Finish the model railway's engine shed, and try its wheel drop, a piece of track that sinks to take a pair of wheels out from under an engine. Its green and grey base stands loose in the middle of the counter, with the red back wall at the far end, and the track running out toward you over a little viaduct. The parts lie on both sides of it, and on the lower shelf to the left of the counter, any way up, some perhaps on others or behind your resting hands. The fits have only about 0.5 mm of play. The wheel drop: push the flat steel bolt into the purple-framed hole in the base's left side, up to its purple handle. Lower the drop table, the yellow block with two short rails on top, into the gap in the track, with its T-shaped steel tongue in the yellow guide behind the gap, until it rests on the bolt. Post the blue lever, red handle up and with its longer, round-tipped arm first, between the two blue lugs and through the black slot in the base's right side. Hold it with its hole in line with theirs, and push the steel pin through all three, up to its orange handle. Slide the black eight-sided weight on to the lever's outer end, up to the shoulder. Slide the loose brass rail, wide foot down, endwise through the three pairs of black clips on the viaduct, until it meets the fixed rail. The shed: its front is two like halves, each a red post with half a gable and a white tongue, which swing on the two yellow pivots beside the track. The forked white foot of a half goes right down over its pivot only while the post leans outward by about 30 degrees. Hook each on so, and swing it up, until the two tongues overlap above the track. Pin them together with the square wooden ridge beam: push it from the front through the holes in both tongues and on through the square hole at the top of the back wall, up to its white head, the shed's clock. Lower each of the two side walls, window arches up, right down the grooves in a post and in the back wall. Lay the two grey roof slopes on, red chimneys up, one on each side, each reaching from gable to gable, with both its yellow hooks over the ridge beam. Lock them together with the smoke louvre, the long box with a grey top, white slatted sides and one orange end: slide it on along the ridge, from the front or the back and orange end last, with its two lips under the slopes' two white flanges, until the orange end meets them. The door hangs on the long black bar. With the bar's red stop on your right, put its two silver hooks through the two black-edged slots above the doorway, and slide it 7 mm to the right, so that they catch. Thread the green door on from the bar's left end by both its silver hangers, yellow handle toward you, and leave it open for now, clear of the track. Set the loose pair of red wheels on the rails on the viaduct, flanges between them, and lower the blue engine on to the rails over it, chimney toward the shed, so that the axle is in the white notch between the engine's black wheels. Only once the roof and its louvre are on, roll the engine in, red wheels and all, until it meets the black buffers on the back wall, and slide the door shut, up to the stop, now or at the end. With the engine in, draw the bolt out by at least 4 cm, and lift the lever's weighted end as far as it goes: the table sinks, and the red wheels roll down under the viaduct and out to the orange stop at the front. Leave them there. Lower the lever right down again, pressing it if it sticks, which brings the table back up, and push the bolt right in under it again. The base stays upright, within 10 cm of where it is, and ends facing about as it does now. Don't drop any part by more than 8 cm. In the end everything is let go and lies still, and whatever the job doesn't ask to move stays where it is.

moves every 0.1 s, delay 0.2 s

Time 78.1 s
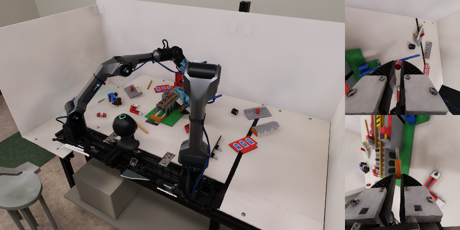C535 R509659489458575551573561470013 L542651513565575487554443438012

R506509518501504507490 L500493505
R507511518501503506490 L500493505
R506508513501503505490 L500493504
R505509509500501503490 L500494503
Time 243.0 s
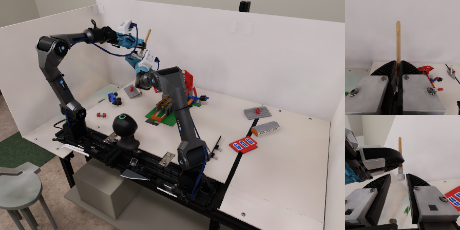C535 R458615549484486598578559522039 L463608559560543567580478444009

R504504503
R504504503
R504503503
R504503502
R503503502
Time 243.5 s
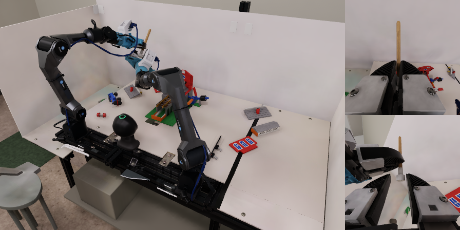C535 R458615550484486598578559521039 L463608559560543567580478444009

R502502501
hold
hold
hold
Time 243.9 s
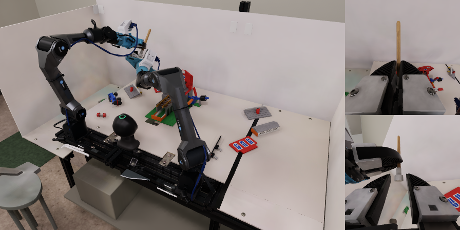C535 R459615550484487598579558521039 L463608559560543567580478444009

R500500500500501501461
R500500500500501501461
R500500500500501500477
R500500500500500500479
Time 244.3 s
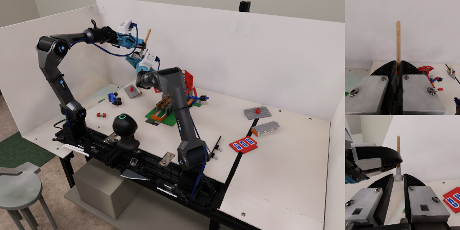C535 R459616550484488598579558520023 L463608559560543567580478444009

R500500500500500501479
R500500500500500501479
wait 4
L500500500500500500514
L500500500500500500513
L500500500500500500510
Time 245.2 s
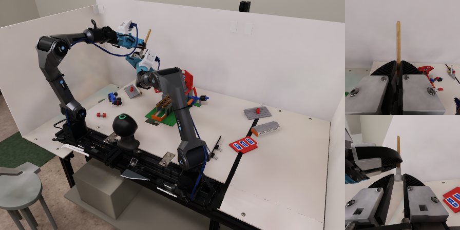C535 R459616550484488598579558520022 L463608559560543567580478444009

hold
R500498499
R500498499
R500498499
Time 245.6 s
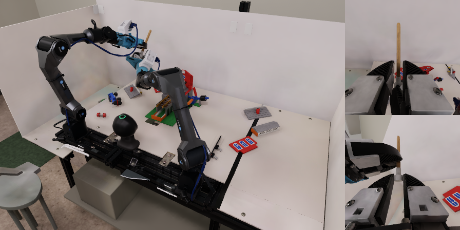C535 R459616551484488598578559520022 L463608559560543567580478444020

R500498499 L491494489
R500498500 L482488478500501501500
L482489477
L493495475501507507540
L504504475502512512540
L512511476503515517535
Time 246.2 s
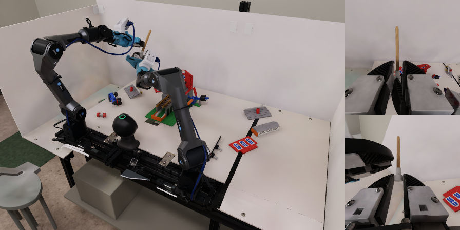C535 R459616551484488598578559520022 L461604554561542567579478442027

L518512476505517518517
L518510478506518518507
L511508486504512513500
L505507492501507508500
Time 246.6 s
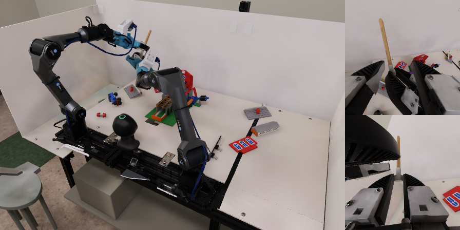C535 R459616551484488598578559520022 L464607547564550559571492430069

L502506495500503504500
L501506495499502503500
L501507495498502503500
L501506495498502503500
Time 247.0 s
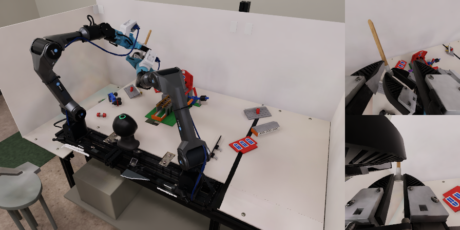C535 R459616551484488598578559520022 L466607546564552557567500426069

L502506495498502502500
L502505496498502502500
L501505496
L501505496
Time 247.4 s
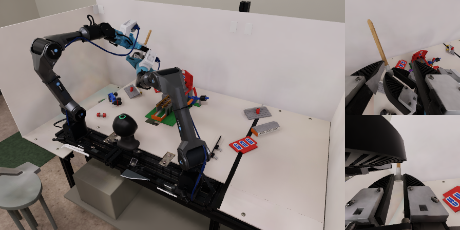C535 R459616551484488598578559520022 L466607546564552557566501425069

L501505496
L501505497
L501504497
L501503497
L501503498
L501503498
L501502498
L501502498
L500502498
L501502498
L501502499
L501502499
L501502498
L500501498
L500501499
L501502499
L493494497
L486486496
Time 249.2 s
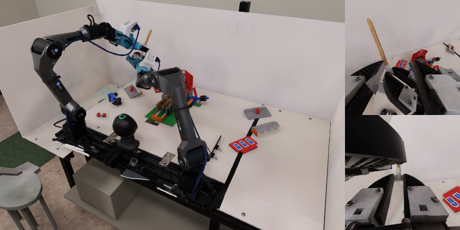C535 R459616551485488598578559520022 L466607546563553557566501425069

L480480495
L477470497502498497500
L475462500504497496500
L472458506505495495500
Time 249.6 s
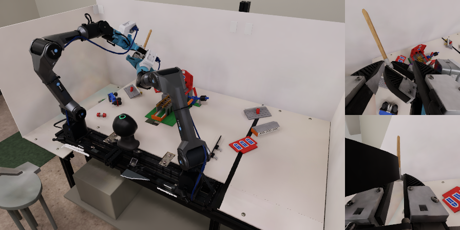C535 R459616551484488598579558519022 L463609542563559551563500422069

L478462511506494494500
L484468514507493494500
L488473515508493494500
L489476516508493495500
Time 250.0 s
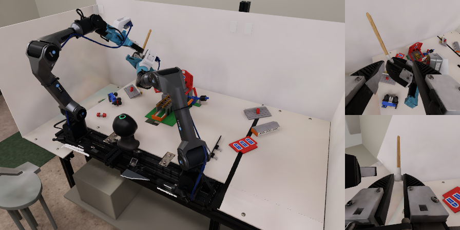C535 R459616551484488598579558520022 L458604538564561547560498420070

L490475516508492495500
L490476516507492494500
L491478515507493495500
L493484513506495496500
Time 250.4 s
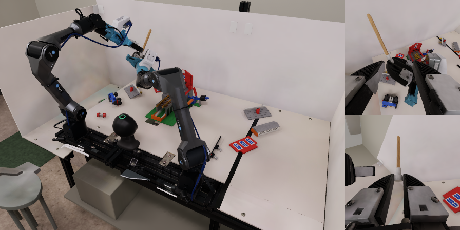C535 R459616551484488598579558520022 L458603539564559548561498421070

L497491507503497498500
L499496503
hold
hold
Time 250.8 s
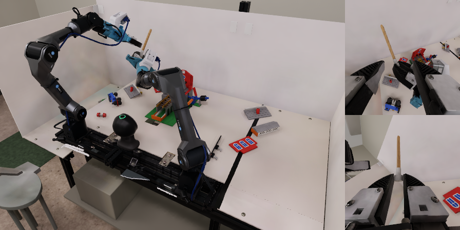C535 R459615551485488598579559520022 L456598542564554554565500424070

hold
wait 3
R504503485496501502490
R508506471493503504490
R510508461490504506490
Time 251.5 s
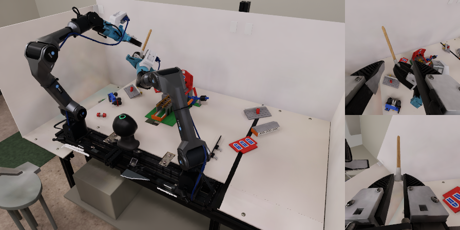C535 R459616550485488598579559519022 L456598542564554555565500424070

R506505472493503504490
R506504472494502506490
R507505467493502507490
R508507460492503510490
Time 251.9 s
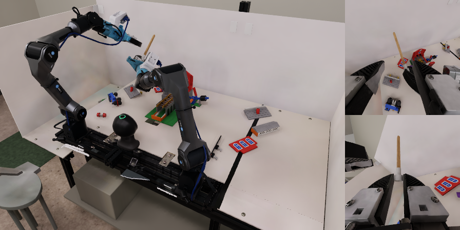C535 R462617540488496599576564512022 L456598542564554555565500424070

R505505471494502508490
R505505471494502509490
R506506467493501510490
R506508460492501511490
